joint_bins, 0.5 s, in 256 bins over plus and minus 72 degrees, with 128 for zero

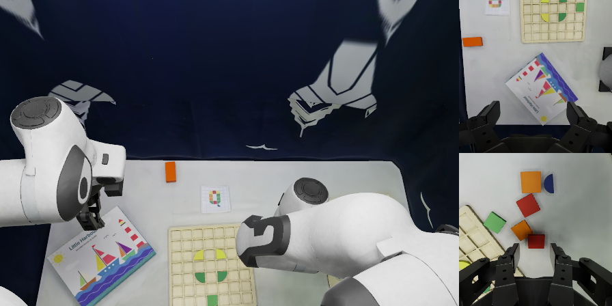R joints 18 -7 -2 -174 25 161 -25, 264 -155 48, -10 12 -99, -48 -87 -6, 40. L joints 1 -41 0 -154 -1 112 46, 321 231 298, -3 -1 -100, -100 1 3, 85. Camera -9 -18 1103, 48 -3 -88, -6 -100 0

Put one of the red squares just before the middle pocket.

128 128 128 128 128 128 128 121 128 128 128 128 128 128 128 255
